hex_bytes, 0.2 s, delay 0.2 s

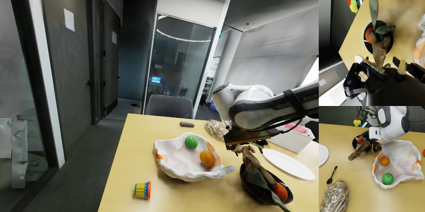R 467 307 404, 63 77 -11, -70 62 34, 85. Camera 441, 6 33 94, 99 -16 0

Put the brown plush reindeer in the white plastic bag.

80580484A7F0807802014
